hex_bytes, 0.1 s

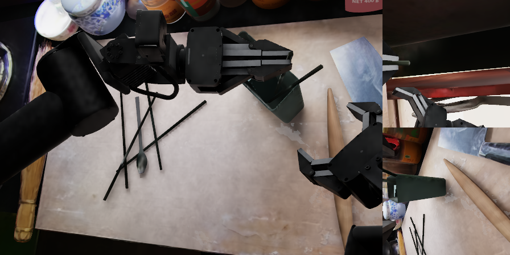R -25 561 140, -48 64 59, -77 1 -64, 81. L -74 497 229, 98 18 -8, -10 11 -99, 6. Camera 735, -36 89 27, 93 37 0

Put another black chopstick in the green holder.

8008008008008008003B57E07FD803800800800FFF
